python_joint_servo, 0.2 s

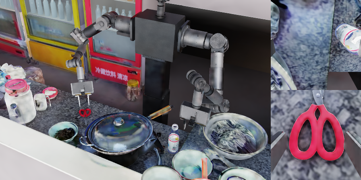R joints 93 -35 -106 -104 67 55 -24, 347 -403 66, 44 38 -81, 65 -76 0, 54. L joints -124 -76 113 -114 -36 135 -41, 459 417 257, 2 -2 -100, 1 -100 2, 80. Camera 1718 737 1381, -73 -39 -56, -47 88 0
right.servo_j([1.622, -0.603, -1.854, -1.821, 1.174, 0.957, -0.425])
right.gripper.move(0.054)
left.servo_j([-2.162, -1.324, 1.977, -1.996, -0.632, 2.350, -0.719])
left.gripper.move(0.080)

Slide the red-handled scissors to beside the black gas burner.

right.servo_j([1.621, -0.606, -1.855, -1.817, 1.172, 0.953, -0.427])
right.gripper.move(0.029)
